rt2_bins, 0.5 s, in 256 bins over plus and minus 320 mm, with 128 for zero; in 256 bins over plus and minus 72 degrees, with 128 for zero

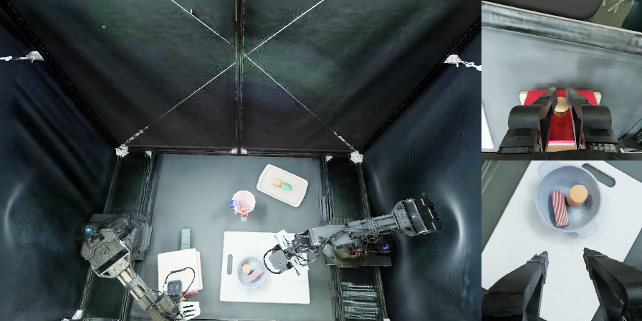R -98 -152 191, -26 45 -85, 85 52 1, 33. L -252 197 59, 29 6 -96, -19 98 1, 10. Camera -190 -12 1241, 42 0 -91, 3 -100 1

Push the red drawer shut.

0 128 128 128 129 128 128 119 134 129 128 128 128 128 220
